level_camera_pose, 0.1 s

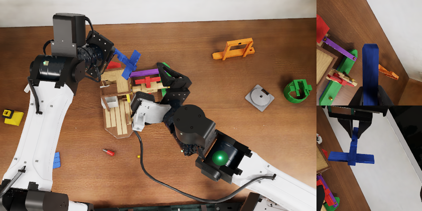R -11 561 287, -47 18 87, 42 -82 40, 95. L -128 607 409, 32 69 65, 47 -71 53, 13. Camera 914, 0 93 37, 100 0 0
R497640322453518587542418540095 L468652352532569565547429553013

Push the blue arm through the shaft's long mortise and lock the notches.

R497638323454517587545420539095 L473642349539561569546422543000
